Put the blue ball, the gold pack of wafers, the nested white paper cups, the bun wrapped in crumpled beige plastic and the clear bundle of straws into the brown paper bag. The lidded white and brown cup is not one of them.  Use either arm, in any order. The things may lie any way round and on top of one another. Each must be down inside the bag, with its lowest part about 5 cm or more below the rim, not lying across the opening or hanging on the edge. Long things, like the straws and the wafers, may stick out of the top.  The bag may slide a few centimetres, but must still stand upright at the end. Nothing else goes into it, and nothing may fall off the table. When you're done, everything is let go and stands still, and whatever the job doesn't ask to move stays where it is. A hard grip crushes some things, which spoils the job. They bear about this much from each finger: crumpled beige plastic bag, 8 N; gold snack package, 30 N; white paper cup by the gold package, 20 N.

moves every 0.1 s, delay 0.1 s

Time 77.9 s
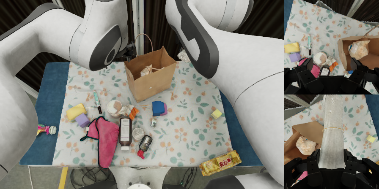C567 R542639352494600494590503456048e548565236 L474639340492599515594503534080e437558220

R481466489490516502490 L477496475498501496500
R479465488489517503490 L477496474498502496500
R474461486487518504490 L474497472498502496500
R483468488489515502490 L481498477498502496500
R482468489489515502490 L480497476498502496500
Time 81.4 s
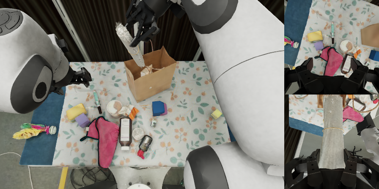C567 R488608343438573470545501411048e545572247 L440636312496599510594500534080e430558187

R501506501
R502505503
R503504504
R503502505
R502501505
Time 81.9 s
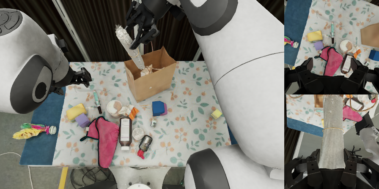C567 R488609342439573469545499411048e545571246 L440636312497599510594500534080e430558187

R501500505
R500500504
R499500504
R499500503
R500501503
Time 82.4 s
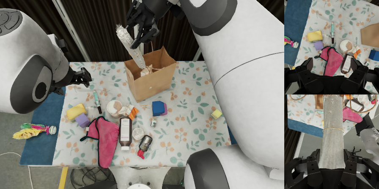C567 R488609343440574469545500411048e545571246 L440636312497599510594500534080e430558187

R500501502
hold
hold
hold
hold
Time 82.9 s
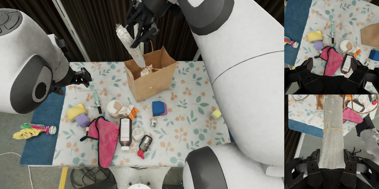C567 R488610344440574470545500411048e544572247 L440636312497599510594500534080e430558187

R501499498
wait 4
R501507495500499499490
R502514493501499498490
R502527491
R501537491
R500545492
R500549492
R500539492
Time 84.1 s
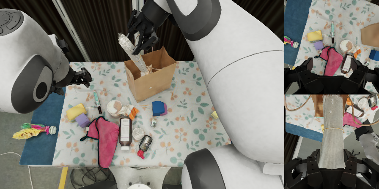C567 R489621343442575469547499412048e543572246 L440637312497599509594500533080e430558188

R500538492
R500538492
R500531493
R500532493
R500532494
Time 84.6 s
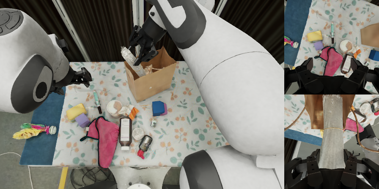C567 R489635343442575468547499412048e543572246 L440636313497599510594500533080e430558188

R500527495
R499523495
R499515496
R498508497
R498504498501501500520
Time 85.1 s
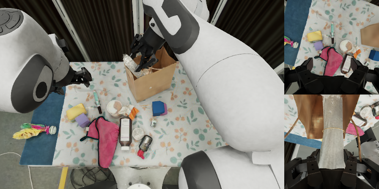C567 R490644342442575468547499412048e542572246 L440636313497599510594500533080e430558188

R498502499501501500520
R498502499501501500520
R498502498501501500510
R499501497
R499500497
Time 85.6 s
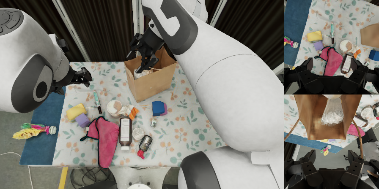C567 R489645342442576469547500411067e542572245 L440636313497599510594500533080e430558188

R500499497
R500498498
hold
hold
hold
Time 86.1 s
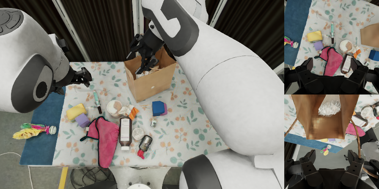C567 R489644341442576470546500411067e542571244 L440636313497599510594500533080e430558188

R505494504
R510488507
R520474512
R530463516
R542458514500500498500
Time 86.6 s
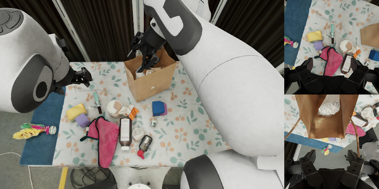C567 R491641342442576471546501411067e543570244 L440636313497599510594500534080e430558188

R551460511500501496500
R553473502499501495500
R552483494498501496500
R549492488498501496500
R546500483499500497500
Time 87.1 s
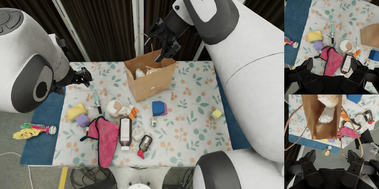C567 R508630345443578474544502410067e548569243 L440636313497599510594500534080e430558188

R545506477499500497500
R545509472
R535507476
R533509475499501499500
R534512475
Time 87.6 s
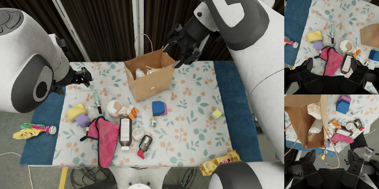C567 R524632339445580475543501410067e552566238 L440636313497599510594500534080e430558188

R537515473500501498500
R531512478
R531513477501501498500
R532514475
R535517473501501498500
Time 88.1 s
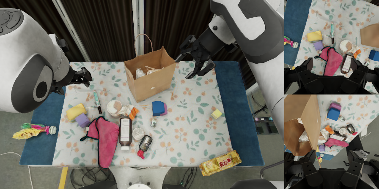C567 R536637331447581475542500409067e555563231 L440636313497599510594500534080e430558188

R529514477
R530515476501502499500
R531516475
R533518472501502498500
R528514476
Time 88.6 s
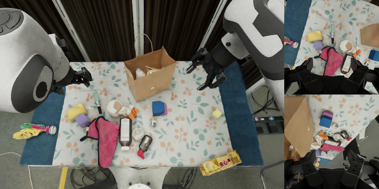C567 R547644323448582477541500409067e558560225 L440636313497599510594500534080e430558188

R528515475
R529516475
R532519473500501498500
R527516478
R528516476
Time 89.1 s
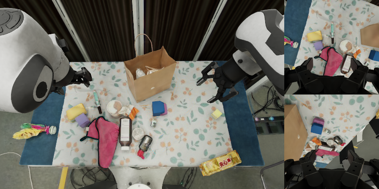C567 R557651314449583477540500409067e560559219 L440636313497599510594500534080e430558188

R528517475501502499500
R532520473
R527515477
R527516476
R528517475501502498500
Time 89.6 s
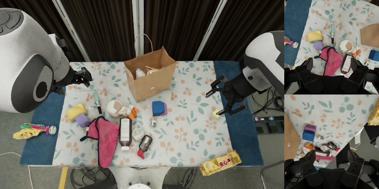C567 R566659305449583478539500408067e562558215 L440636313497599510594500534080e430558188

R530520473
R525516477
R526516476
R527518475
R531521473
